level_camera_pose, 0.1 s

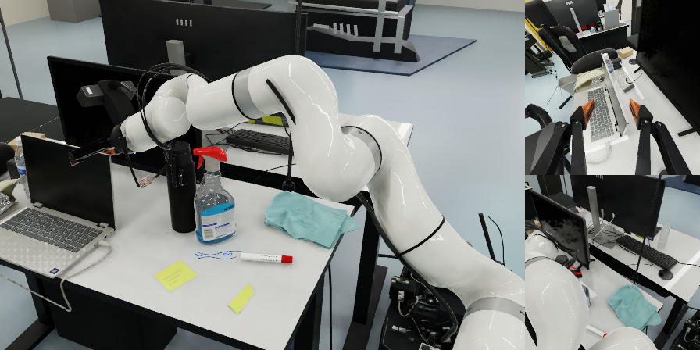R -455 587 1139, -71 51 49, 63 15 76, 90. Camera 803, 0 49 87, 100 0 0
R386647535429551549563515576090

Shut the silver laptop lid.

R385647535429551549563515576091
